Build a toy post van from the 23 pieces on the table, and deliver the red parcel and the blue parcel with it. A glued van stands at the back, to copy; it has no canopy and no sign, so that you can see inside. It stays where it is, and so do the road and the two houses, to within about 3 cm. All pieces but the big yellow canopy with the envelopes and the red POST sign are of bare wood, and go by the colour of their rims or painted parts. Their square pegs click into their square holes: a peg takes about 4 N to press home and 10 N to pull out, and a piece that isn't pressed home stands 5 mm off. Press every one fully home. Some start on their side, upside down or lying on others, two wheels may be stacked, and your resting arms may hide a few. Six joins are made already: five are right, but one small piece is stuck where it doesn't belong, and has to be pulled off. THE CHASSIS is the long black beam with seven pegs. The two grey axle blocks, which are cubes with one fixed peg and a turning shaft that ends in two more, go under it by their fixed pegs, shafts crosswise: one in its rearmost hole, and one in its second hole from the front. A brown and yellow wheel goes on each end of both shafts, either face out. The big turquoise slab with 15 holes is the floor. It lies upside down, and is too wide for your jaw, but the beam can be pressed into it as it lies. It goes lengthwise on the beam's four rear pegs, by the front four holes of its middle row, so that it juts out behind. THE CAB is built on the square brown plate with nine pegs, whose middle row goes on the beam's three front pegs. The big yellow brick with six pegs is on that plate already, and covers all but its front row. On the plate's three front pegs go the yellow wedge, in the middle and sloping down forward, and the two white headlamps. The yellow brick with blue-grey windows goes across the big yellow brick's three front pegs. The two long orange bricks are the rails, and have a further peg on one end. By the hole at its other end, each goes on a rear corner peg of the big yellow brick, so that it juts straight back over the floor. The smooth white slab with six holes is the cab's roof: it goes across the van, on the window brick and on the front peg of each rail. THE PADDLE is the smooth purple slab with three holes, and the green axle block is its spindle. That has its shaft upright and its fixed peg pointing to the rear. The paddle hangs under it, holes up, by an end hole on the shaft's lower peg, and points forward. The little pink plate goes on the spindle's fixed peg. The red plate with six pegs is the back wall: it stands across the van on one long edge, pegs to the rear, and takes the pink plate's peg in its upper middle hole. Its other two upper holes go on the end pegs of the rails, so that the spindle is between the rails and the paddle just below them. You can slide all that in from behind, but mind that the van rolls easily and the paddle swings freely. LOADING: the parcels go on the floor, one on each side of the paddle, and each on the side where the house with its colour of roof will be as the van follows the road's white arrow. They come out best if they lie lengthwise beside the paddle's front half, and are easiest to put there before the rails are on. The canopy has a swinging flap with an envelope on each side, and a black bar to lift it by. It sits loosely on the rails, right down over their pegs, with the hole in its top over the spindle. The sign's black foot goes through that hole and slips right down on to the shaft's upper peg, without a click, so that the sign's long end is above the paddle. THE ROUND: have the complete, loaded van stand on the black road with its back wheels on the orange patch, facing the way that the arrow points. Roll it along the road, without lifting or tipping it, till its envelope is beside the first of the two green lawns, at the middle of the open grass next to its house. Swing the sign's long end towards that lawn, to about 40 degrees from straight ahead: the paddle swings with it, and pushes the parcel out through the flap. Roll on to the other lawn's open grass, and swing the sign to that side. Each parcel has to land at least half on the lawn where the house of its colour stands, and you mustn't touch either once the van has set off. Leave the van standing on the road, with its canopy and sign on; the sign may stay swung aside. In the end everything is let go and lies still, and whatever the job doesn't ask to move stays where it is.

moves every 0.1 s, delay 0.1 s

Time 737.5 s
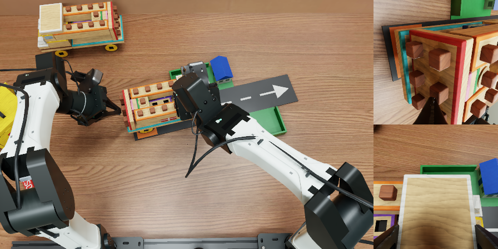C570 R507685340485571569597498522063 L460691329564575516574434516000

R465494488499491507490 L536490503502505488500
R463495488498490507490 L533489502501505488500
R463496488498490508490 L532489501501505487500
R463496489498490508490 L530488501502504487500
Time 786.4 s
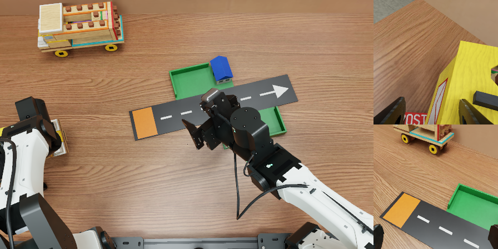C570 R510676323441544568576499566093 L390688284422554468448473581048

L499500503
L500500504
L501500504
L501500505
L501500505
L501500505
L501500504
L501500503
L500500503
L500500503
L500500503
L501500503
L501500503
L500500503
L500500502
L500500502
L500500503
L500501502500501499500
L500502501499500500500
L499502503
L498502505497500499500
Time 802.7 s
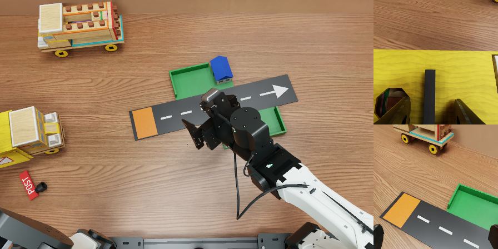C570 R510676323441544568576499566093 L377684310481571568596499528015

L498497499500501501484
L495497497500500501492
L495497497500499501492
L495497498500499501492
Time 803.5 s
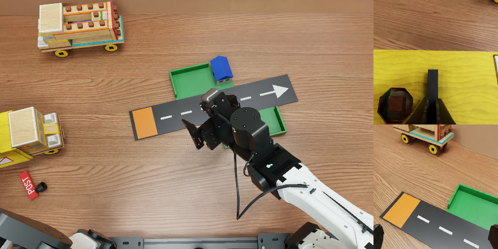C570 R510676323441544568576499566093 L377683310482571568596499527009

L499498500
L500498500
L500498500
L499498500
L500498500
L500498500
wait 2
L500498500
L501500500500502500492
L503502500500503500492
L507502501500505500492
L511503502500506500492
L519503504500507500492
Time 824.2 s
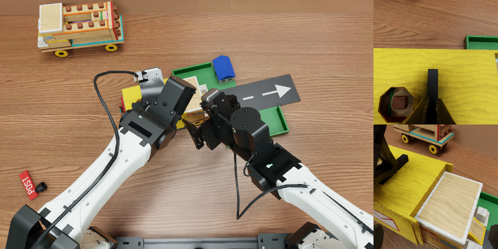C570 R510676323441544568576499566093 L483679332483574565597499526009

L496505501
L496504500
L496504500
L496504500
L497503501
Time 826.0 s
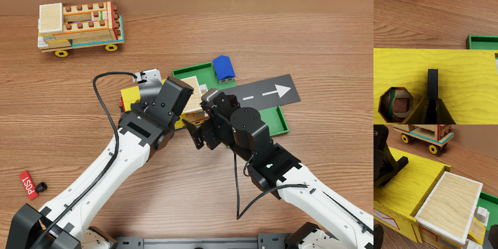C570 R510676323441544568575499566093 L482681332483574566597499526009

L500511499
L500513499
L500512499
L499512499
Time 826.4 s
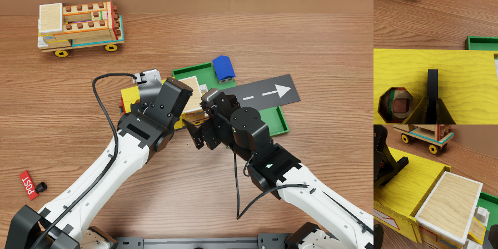C570 R510676323441544568575499566093 L482681332483573567597499526009

L499512499
L500512498
L499512498
L499512498
L500512499
L500512498
L500512499
L499512499
L499512498
L500512498
L499512499
L500507499
L500503500500500500492
L500501500
L500499499
L501498499
L503497498
L504497498
L504497498
L503498498
L503499499
L503499499
L503499499
L503499499
L503499499
L503499499
L502498500
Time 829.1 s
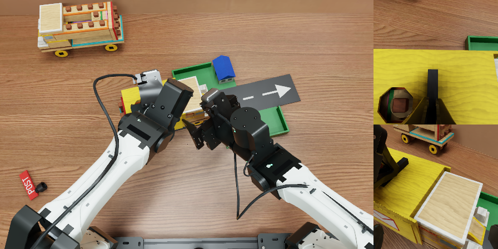C570 R510676323441544568575499566093 L482681332483573566597499526009

L501496501
L501495501
L501495501
L501495501
L501495501
L501495501
L501495501
L501496501
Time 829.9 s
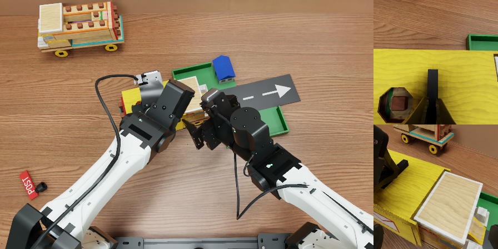C570 R510676323441544568575499566093 L482681332483573566597499526009

L500497501
L500498501
L500498501
L500498500
L500498500
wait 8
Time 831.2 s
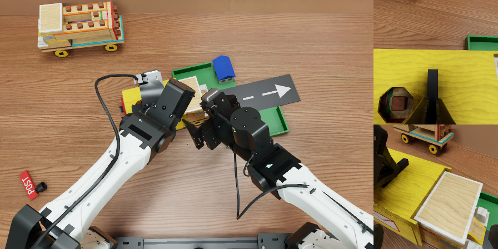C570 R510676323441544568575499566093 L482681332483573567597499526009

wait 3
L500502501
L500503501
L500505501
L500506501
L499508500
L499510500
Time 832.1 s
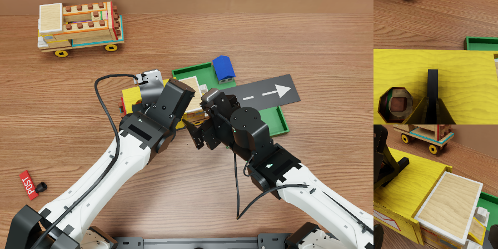C570 R510676323441544568575499566093 L482680332483572567597498526009

L499512500
L498515498
L497515498
L497515497
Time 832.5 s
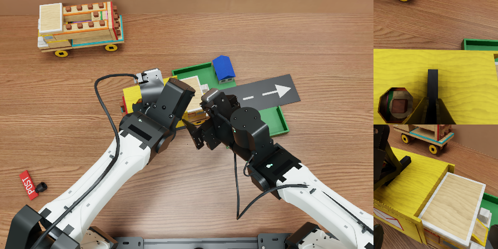C570 R510676323441544568575499566093 L483680333485572568597496526009

L496515497
L496515497
L496515497
L496515497
L496514497497500501492
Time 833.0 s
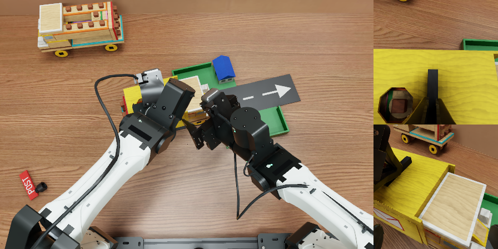C570 R510676323441544568575499566093 L483680333485571569597496526009

L497514497497501501492
L498513497496501501492
L498513497496501502492
L498513498496501502492
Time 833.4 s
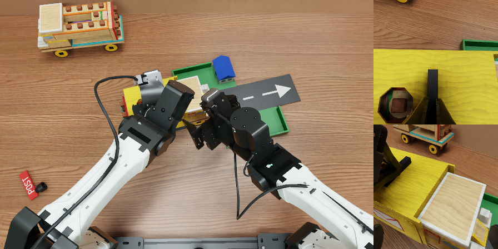C570 R510676323441544568575499566093 L483680332485570569597496525009

L499513498496501501492
L499512498496500501492
L499512498496500501492
L499512498496500501492
L499512498496500501492
L499512498496500501492
L499512498496500501492
L499512498496500501492
L499512498496500501492
L499512498496500501492
L499512498496500501492
L499509498496500501492
L499506498496500501492
L499503498496500501492
L499501498497500500492
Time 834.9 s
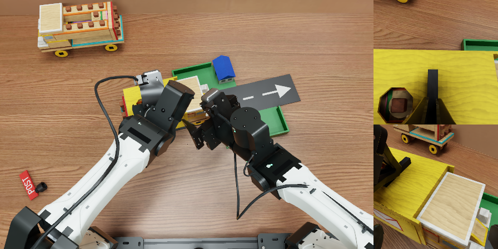C570 R510676323441544568575499566093 L483681332484571568597498525009

L500495500
L500489500
L500489500
L501488500
L501488500
L501488501
L501488501
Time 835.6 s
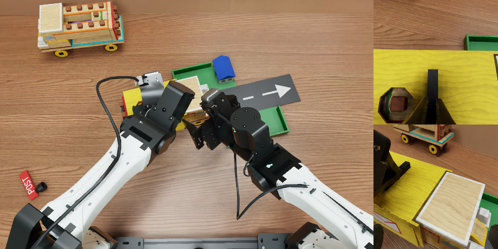C570 R510676323441544568575499566093 L483682332484572567597498525009

L501488501
L503488501
L504489502
L504491502
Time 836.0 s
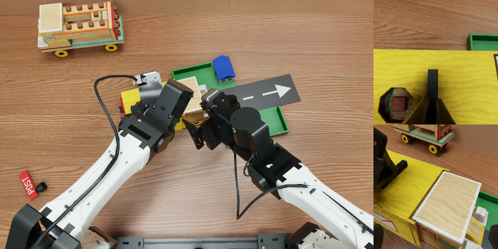C570 R510676323441544568575499566093 L481682331483573566597500526009

L504492502
L503494501
L502494501
L500495501
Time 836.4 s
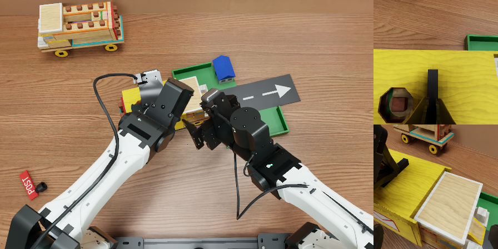C570 R510676323441544568575499566093 L482681332484573566597498525009

L500495501
L500496501
L500497501
hold
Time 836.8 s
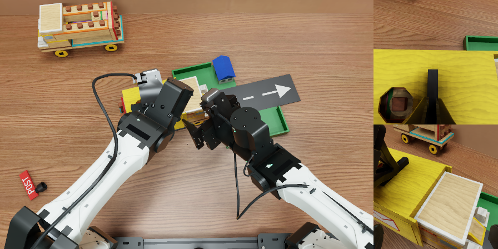C570 R510676323441544568575499566093 L482680332485573567597497525009

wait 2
L498500500
L497500500
L496501500
L497503500
L498504500
L498506499
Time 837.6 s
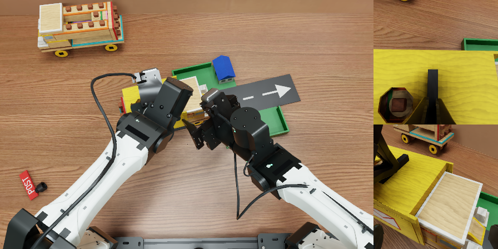C570 R510676323441544568575499566093 L482679332485572568597496525009

L497506499
L497506498
L497506498
L497506498
L497506498
L497506498
L497506498
L498505498
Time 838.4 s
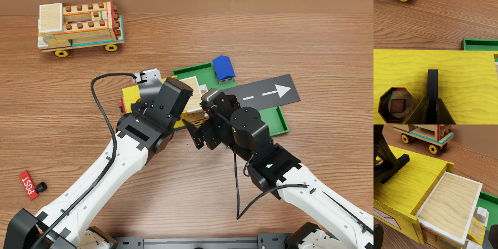C570 R510676323441544568575499566093 L482679332485572568597496525009

L498505498
L498504499
L498504499
L498504499
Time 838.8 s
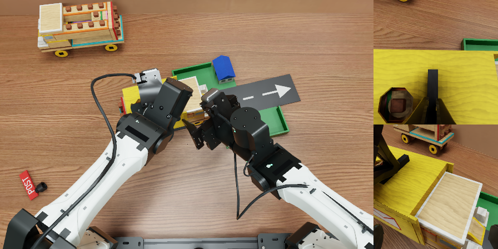C570 R510676323441544568575499566093 L482679332485572568597496525009

L498504499
L498504499
L498504499
L498504499
L498504499
L499504499
L499503499
L500503499
L500503499
L500503499
L500503499
L500503499
L500503499
L500503500
L500503500
L500503500
R500500500500500500460 L500503500
R500500500500500500460 L500503500
R500500500500500500460 L500502500
R500500500500500500460 L500503500
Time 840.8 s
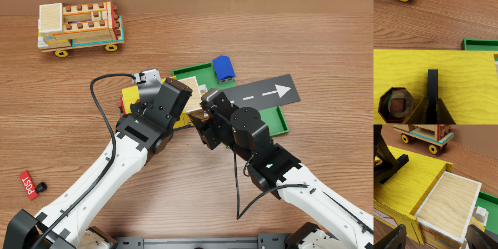C570 R510676323441544568575499566044 L482679332485572568597496525009

R500500500500500500460 L500502500
R500500500500500500477
R500500500500500500495
hold
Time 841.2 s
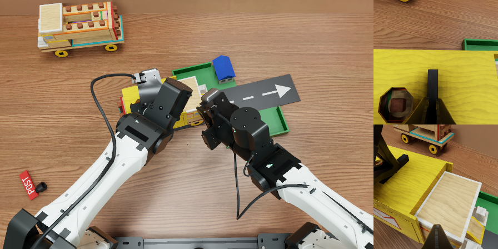C570 R510676323441544568575499566000 L482679332485572568597496525009

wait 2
R499501504499500499500
R499501507497500497500
R498501515494500494500
R496497522493500493500
R494493527493499492500
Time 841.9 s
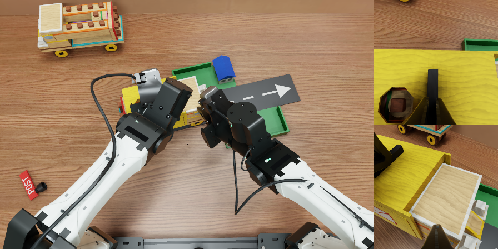C570 R510678326445553565576500564000 L482679332485572568597496525009

R493494527492499491500
R494494524493498493500
R494494521495498494500
R496498514498498497500
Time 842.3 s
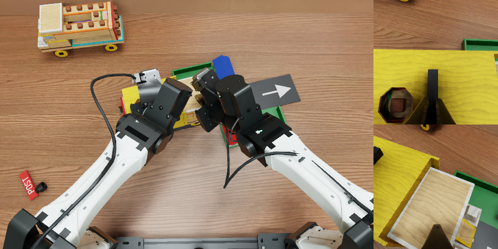C570 R509678334451565558577500564000 L482679332485572568597496525009

R496502508
R498506504
R498507504
R498511503
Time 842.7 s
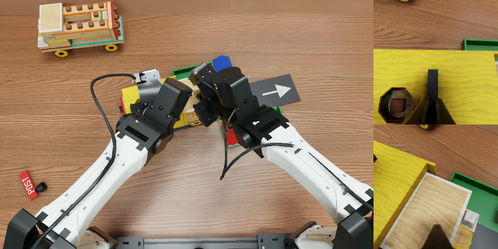C570 R508678335451565558576499565000 L482679332485572568597496525009

R500514501
R501517499
R501518499
R501517499
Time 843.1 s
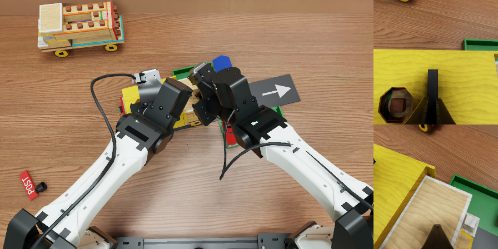C570 R508679336451564559576499565000 L482679332485572568597496525009

R501516499
R501514499
R501512499
R501511499
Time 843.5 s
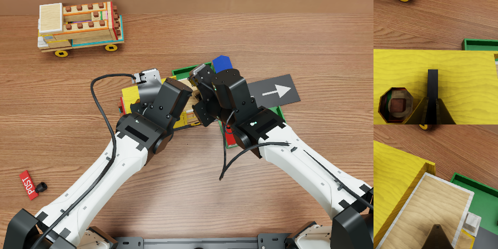C570 R508681336451564559576499565000 L482679332485572568597496525009

R501511498
R501511499
R501509499
R501505499
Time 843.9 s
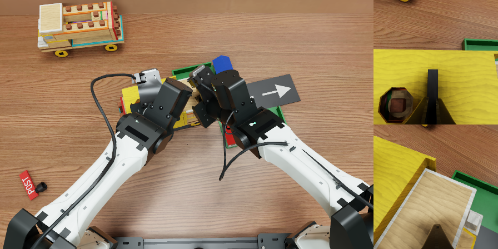C570 R508682336451565558576499565000 L482679332485572568597496525009

R501505499
R501505499
R501505499
R501505499
R501505499
R501505499
R501505499
R501504499
R501504499
R501504499 L500502499
R501504499 L499503499
R501504499 L499505499
R501504499 L498506498
R501504499 L498507498
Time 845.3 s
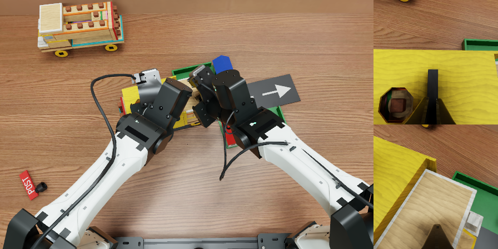C570 R508682336450565558575499566000 L482679332485572568597496525009

R501504499 L498507498
R501504499 L497507498
R501504499 L497508498
R501504499 L497508498
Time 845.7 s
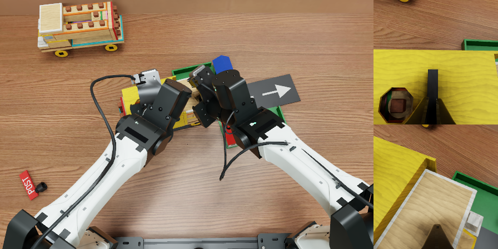C570 R508682336450565558575499566000 L482680332485571569597495525009

R501504499 L497508498
R501504499
R503504500 L501496499500501496491
R503504500 L501497499500501496491
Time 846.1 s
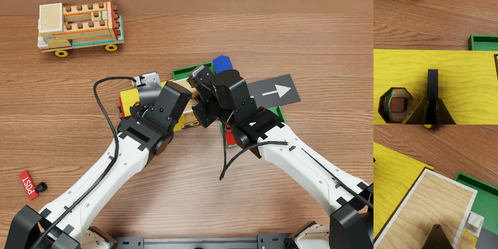C570 R507682336449564557575500567000 L481683332482572567597500526009

R503503500 L501497499500501496491
R503503500 L501497499500501496491
R503502501 L501497500500501497491
R503502501 L501497500500500497491
R503502501 L502497500
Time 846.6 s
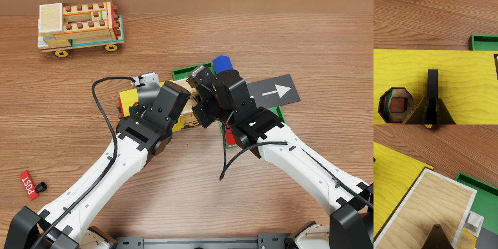C570 R507682336449564557574500567000 L480683331483572567597499525009

R503502501 L502497500
R503502501 L502497500
R503502501 L502497500
R503502501 L502497500
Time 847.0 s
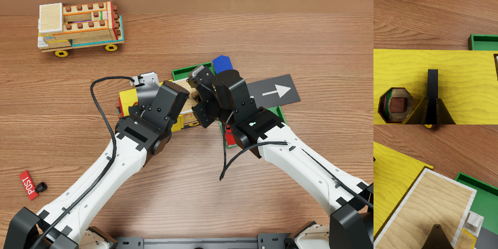C570 R507682336449564557574500567000 L480683331484573567597499525009

R503502501 L502497500
R503502501 L502497501
R503502501 L502497501
R503502501 L502498501
R503502501 L502498501
R501500501 L502500500
R500499500500500500500 L501502500
R500496500 L501502500
R500492500 L501502500
R501485500 L501502500
R502478501 L501502500
